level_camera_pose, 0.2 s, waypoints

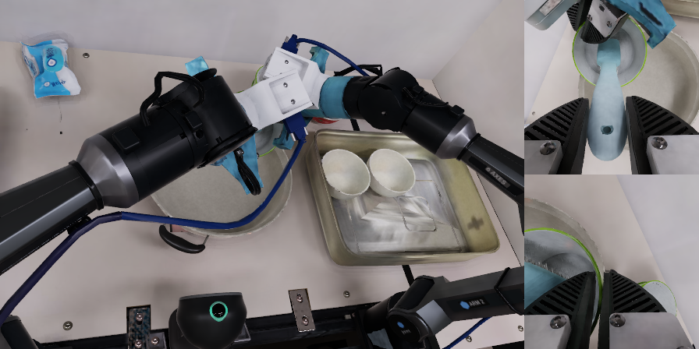R 161 521 502, -48 71 51, 24 -45 86, 6. L 99 466 376, 25 76 60, 57 39 -73, 31. Camera 734, 25 80 54, 95 -30 0
R540630375452571551524455586006 L525616344525576560557539427031

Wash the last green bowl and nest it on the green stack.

R540630375451571551524455586000 L526617342527578557558534426000
